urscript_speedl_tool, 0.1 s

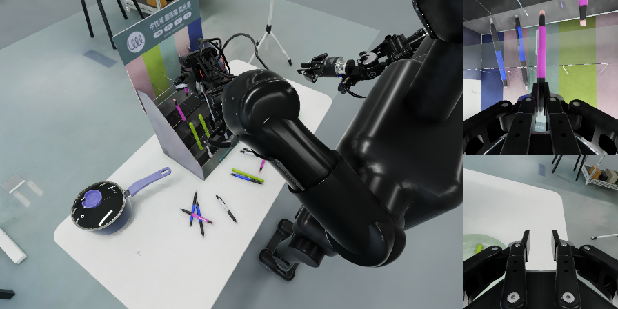R 299 653 862, -65 49 58, 52 -27 81, 30. L -144 494 625, -51 40 76, -83 0 -56, 8. Camera 860, 0 84 55, 100 0 0

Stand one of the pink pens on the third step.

speedl(in_tool([0.000, 0.000, 0.000, 0.00, 0.00, 0.00]), a=5) # right
rq_move(168) # right
speedl(in_tool([0.174, -0.003, 0.066, 0.01, 0.34, -0.10]), a=5) # left
rq_move(255) # left
